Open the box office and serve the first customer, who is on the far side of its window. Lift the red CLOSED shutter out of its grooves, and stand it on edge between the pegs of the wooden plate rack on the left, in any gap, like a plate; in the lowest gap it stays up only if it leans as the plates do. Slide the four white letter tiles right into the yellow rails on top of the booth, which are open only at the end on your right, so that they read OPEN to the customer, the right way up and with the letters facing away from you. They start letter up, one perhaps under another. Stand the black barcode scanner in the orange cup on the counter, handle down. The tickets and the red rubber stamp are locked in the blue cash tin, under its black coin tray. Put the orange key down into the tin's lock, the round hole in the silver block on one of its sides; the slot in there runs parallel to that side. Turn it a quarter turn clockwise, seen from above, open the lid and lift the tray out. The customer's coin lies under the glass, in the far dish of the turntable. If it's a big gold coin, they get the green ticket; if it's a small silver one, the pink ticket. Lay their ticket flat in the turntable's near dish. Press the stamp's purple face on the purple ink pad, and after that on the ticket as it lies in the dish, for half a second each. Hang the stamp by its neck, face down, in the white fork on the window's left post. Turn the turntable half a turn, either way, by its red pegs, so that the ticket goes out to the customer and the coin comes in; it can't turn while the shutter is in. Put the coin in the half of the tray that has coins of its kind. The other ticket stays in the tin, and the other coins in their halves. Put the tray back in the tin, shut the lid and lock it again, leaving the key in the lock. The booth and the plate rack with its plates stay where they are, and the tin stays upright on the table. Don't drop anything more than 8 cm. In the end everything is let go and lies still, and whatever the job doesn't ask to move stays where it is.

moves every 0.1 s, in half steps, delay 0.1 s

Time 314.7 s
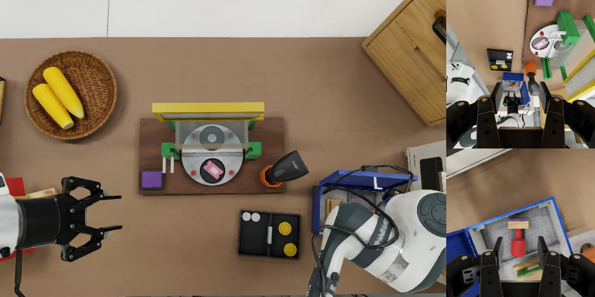C582 R604700233521597489460498409045e535622133 L451642239560580504493500600053e424583117

hold
R504498497
R504498497
R503498499
R503498499
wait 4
R506520497
R512542495
R514560492
R513566493
R511560497
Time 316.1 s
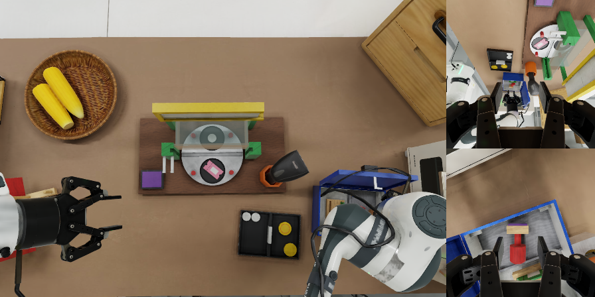C582 R606705232522597489459499409045e535622133 L451642239560580504493500600053e424583117

R509550500
R507536504
R504530505
R503528506
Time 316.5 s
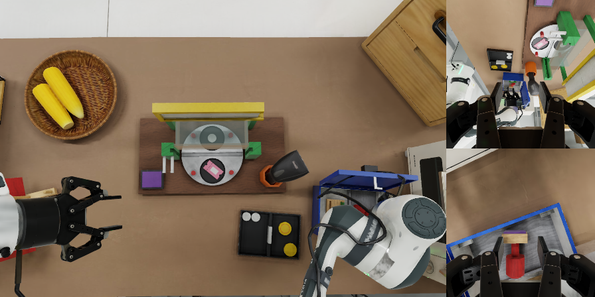C582 R607711230523597489458500409045e534623134 L451642239560580504493500600053e424583117

R503528506
R504530505500496504500
R503534502499496506500
R504538497497496505500
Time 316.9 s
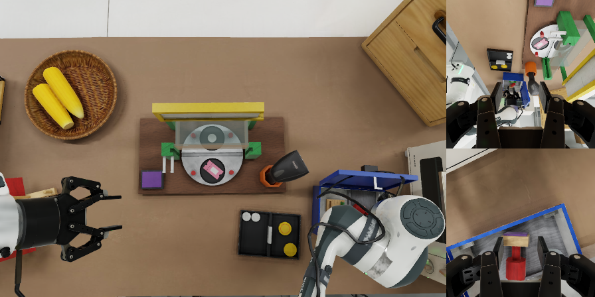C582 R608713231524597490458501409045e534624135 L451642239560580504493500600053e424583117

R503538495496498507500
R500536491493498508500
R498534487493498508500
R497532485492496507500
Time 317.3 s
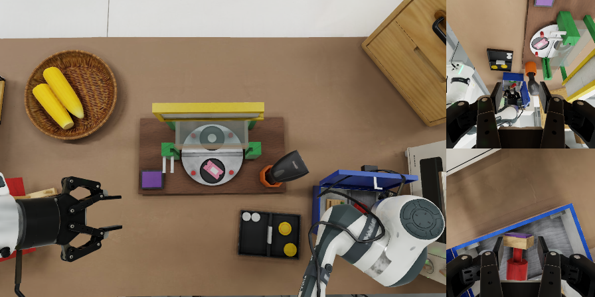C582 R608713233524597493458503409045e534624135 L451642239560580504493500600053e424583117

R497532485492496507500
R495532484492496507500
R495532484491498509500
R495532484491498509500
R495532484491498509500
R493520484491498509500
R490506485491498509500
R486492488491498509500
R483476489491498509500
R479450493492496507500
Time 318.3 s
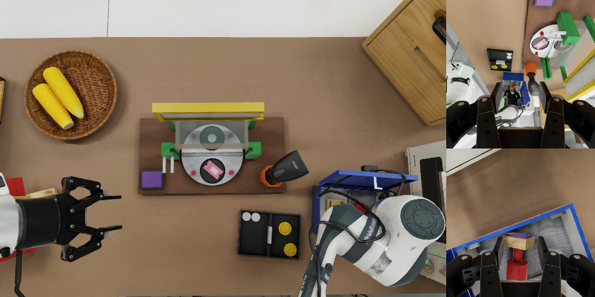C582 R608713232523597492458502409045e534623135 L451642239560580504493500600053e424583117

R475428500493496505500
R470408504495496504500
R467400507495496504500
R468398505
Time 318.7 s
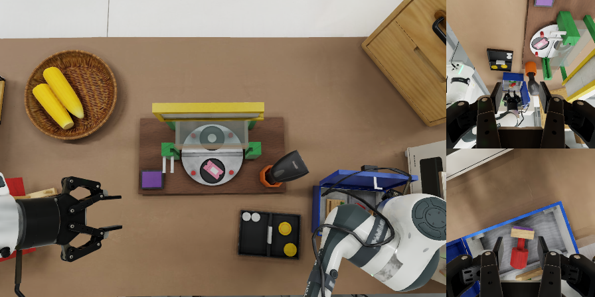C582 R606702233522597491460501409045e535622133 L451642239560580504493500600053e424583117

R470398504
R477428501
R485456498
R491480495494502499500
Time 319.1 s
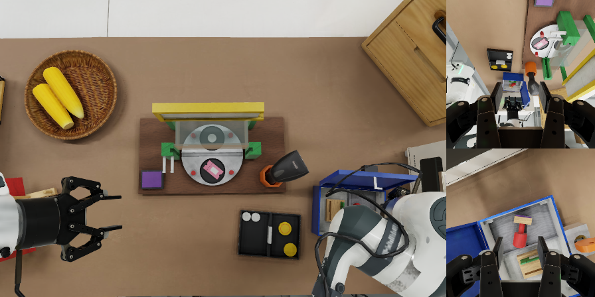C582 R603691235521598492460501408045e536620131 L451642239560580504493500600053e424583117

R493492492494502499500
R495492493494502499500
R495492493494502499500
R496492495
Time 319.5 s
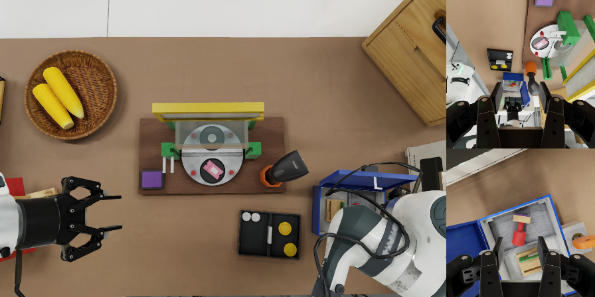C582 R602690234521597490460500408045e536620131 L451642239560580504493500600053e424583117

R498494499
R502496501
R504498500
R506500501
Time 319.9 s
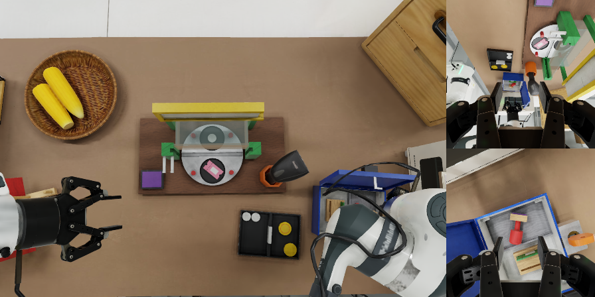C582 R601689234521597489460499409045e536620132 L451642239560580504493500600053e424583117

R504500500
hold
hold
hold
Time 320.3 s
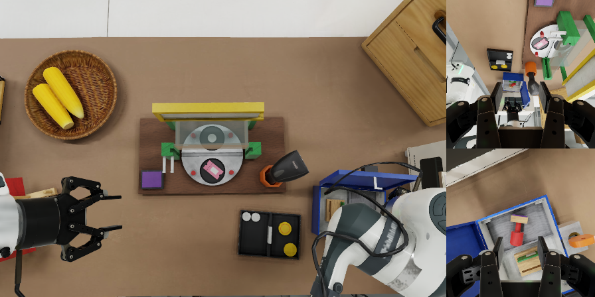C582 R602689234521597489459499409045e536621132 L451642239560580504493500600053e424583117

hold
R502520501502500501508
R503538502501504503508
R507564504501506503513
R510580506502508501506
R510568508504508500505
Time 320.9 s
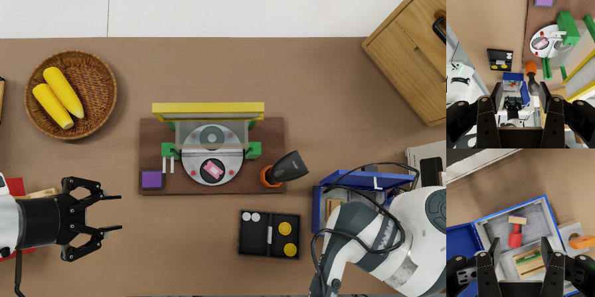C582 R602695233521597487458497409058e536621134 L451642239560580504493500600053e424583117

R510562508504506500500
R508554507506504501500
R508550507506504501500
R506542506506504501500
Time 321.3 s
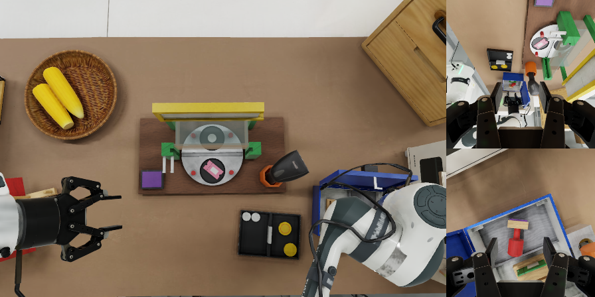C582 R604702233521597485456496410058e535622136 L451642239560580504493500600053e424583117

R506538506506502501500
R505534507506502501500
R505534507506502501500
R503534506506502501500
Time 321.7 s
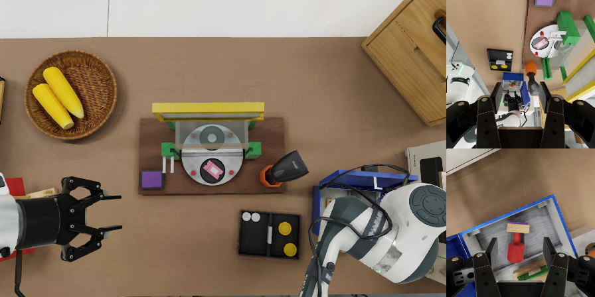C582 R604705232521597485455496411058e535623137 L451642239560580504493500600053e424583117

R503532506508500502500
R503532506508500502500
R503528506506500501500
R502522505506500501500
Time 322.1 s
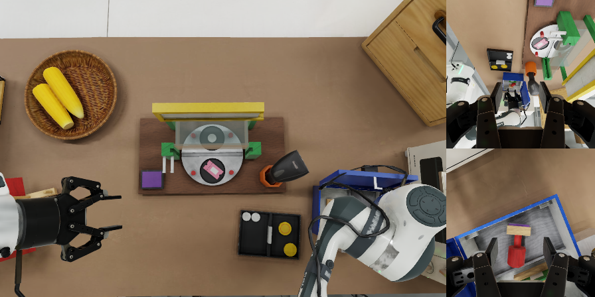C582 R605708232521597485455496411058e534623137 L451642239560580504493500600053e424583117

R501518507506500501500
R501514507506500501500
R501514507506500501500
R501514507506500501500
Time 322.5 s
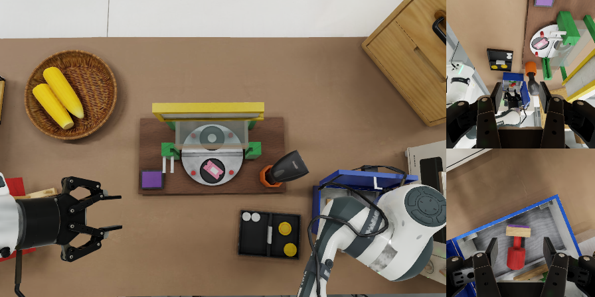C582 R605709232521597486455497411058e534624137 L451642239560580504493500600053e424583117

R500512504
R498508503
R497504501
R496500500
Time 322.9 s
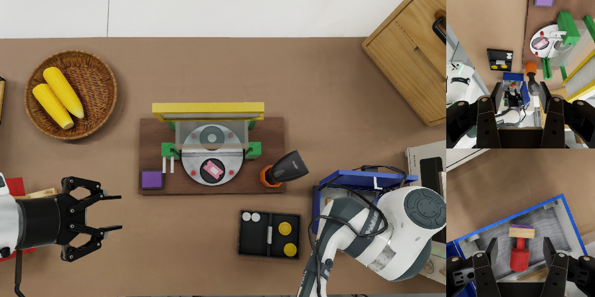C582 R606710233521597488454499411058e534624137 L451642239560580504493500600053e424583117

R496500500
R496500500
R496500500
R496500500
R497500498
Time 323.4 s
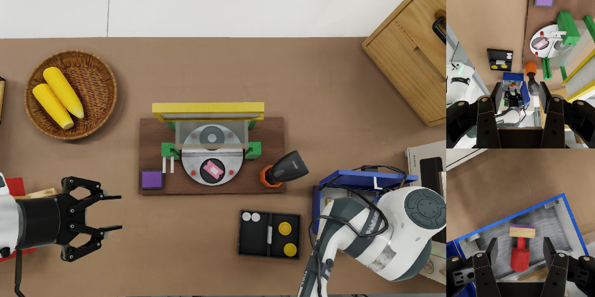C582 R605710233520597488454499411058e534623137 L451642239560580504493500600053e424583117

hold
hold
hold
hold
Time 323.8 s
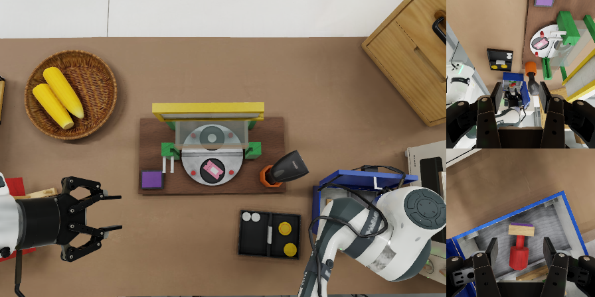C582 R605711233520597488455498411058e535623137 L451642239560580504493500600053e424583117

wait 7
R503506499
R505516498
R506524497
R505530498
R503532499
R502530501
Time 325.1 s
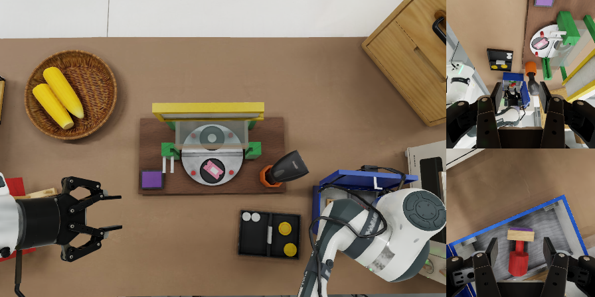C582 R606713232521597488454499411058e534623137 L451642239560580504493500600053e424583117

R503528502
R505528503
R504524505
R503520506
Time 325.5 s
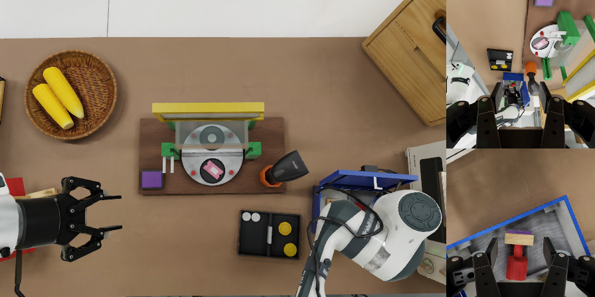C582 R606715232521597488454499411058e534624137 L451642239560580504493500600053e424583117

R503516506
R502512508
R502510508
R502510508
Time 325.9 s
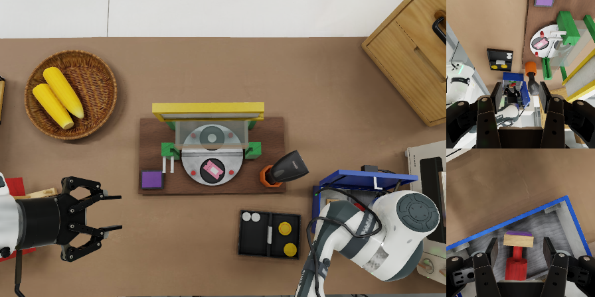C582 R606716232521597488454499411058e534624138 L451642239560580504493500600053e424583117

R503510506
R502506505
R499502506
R494498506
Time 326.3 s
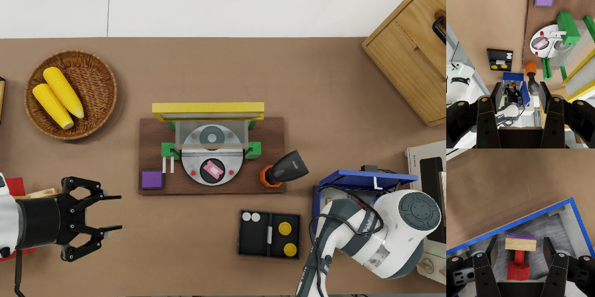C582 R607718232520597488454498411058e534624139 L451642239560580504493500600053e424583117

R495498504
R496498500
hold
hold
